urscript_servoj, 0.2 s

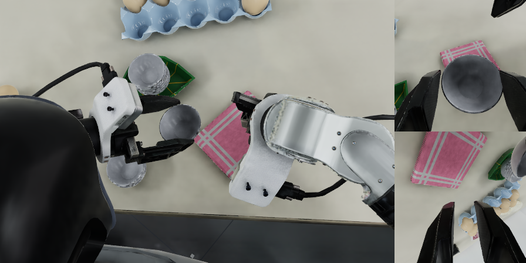R joints -35 -59 21 -35 -31 -23 71, 251 -83 108, 41 42 -81, 15 85 51, 19. L joints -28 51 -16 -39 -45 50 -19, 246 19 102, 40 -79 -47, -90 -44 -1, 56. Camera -17 -195 727, 36 27 -89, 12 -96 -24
servoj([-0.6192, -1.0366, 0.3648, -0.6095, -0.5447, -0.4045, 1.2345]) # right
rq_move(196) # right
servoj([-0.4890, 0.8975, -0.2877, -0.6725, -0.7866, 0.8647, -0.3258]) # left
rq_move(81) # left

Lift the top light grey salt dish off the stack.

rq_move(194) # right
servoj([-0.7677, 0.7069, -0.5349, -0.4533, -0.7023, 0.9252, -0.3387]) # left
rq_move(115) # left
